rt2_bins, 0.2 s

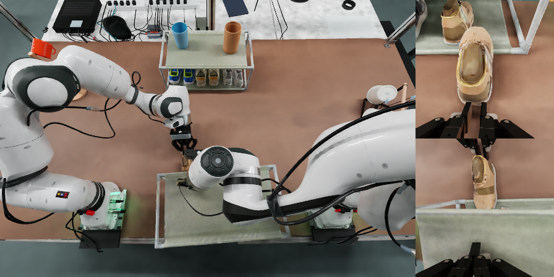R 32 90 203, -2 26 -97, 5 -96 -26, 0. L 203 141 19, -71 -3 -70, -4 100 -1, 16. Camera -50 18 932, 35 1 -94, -1 -100 -1

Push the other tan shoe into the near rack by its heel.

0 128 128 128 128 128 128 255 122 128 129 127 129 129 209
